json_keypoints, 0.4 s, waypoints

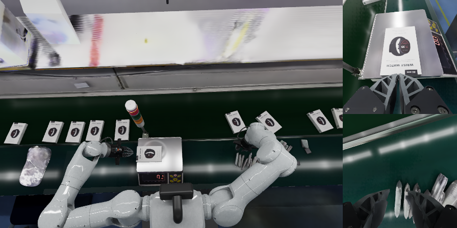R 307 -447 65, -15 7 -99, -29 -96 -2, 32. L 292 263 178, 6 -65 -76, -99 3 -11, 0. Camera 50 6 1267, 41 0 -91, -3 -100 -2
{"right": {"points": [324.3, -454.7, 183.9, 314.1, -421.9, 66.0, 299.1, -471.8, 64.9]}, "left": {"points": [284.0, 341.2, 268.3, 281.6, 263.3, 176.4, 301.4, 262.7, 178.6]}}

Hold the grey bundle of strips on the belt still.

{"right": {"points": [317.7, -470.6, 181.0, 306.6, -439.0, 62.9, 289.5, -488.0, 62.8]}, "left": {"points": [283.8, 341.0, 268.0, 281.5, 263.2, 176.2, 301.3, 262.6, 178.3]}}
